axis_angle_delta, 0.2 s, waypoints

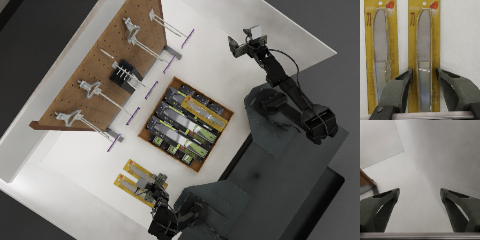R 288 -433 272, 75 -35 -56, -48 -87 -9, 69. L 233 333 17, 41 2 -91, 5 -100 1, 42. Camera 251 54 1436, 3 -4 -100, -82 -57 0

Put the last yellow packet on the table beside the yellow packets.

right position: 0.0 0.0 0.0
left position: 0.3 -0.2 2.4; rotation: 0.22 0.93 -0.29 0.6; gripper: 4.4
